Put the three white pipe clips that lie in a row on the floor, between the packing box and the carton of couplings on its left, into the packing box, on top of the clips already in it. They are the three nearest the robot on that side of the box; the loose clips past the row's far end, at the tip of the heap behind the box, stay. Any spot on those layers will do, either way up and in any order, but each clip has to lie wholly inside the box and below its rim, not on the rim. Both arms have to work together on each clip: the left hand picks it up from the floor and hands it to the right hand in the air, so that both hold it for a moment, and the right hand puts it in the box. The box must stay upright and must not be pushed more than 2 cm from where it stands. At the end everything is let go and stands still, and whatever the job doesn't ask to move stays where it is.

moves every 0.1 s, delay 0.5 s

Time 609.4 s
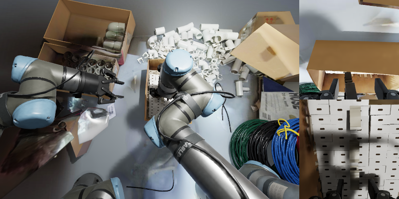C580 R515661278499599488600500494040 L470640283570571501499500600057

R504482500
R503483500
R504483500
R506483500
R507482500
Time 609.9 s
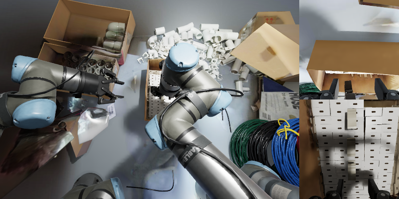C580 R516654278499599488600500494040 L470640283570571501499500600057

R506484500
R503489500
R501494501
R500498501
R500498500
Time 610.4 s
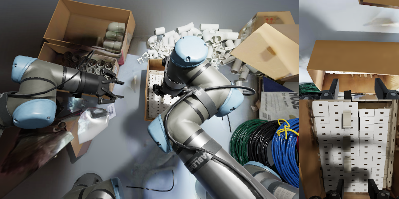C580 R518647277499599488600500494040 L470640283570571501499500600057

hold
hold
hold
hold
hold
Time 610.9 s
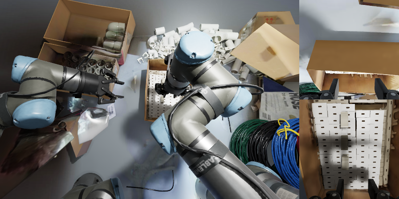C580 R520644278499599489600500494040 L470640283570571501499500600057

hold
hold
hold
hold
hold
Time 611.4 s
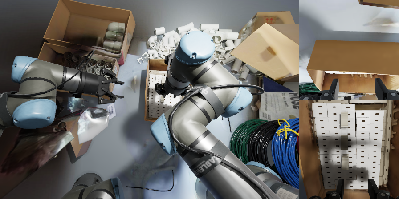C580 R520643278499599489600500494040 L470640283570571501499500600057

hold
hold
hold
hold
hold
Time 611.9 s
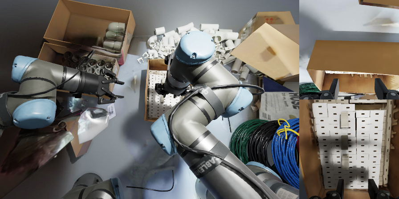C580 R520643277499599489600500494040 L470640283570571501499500600057

done
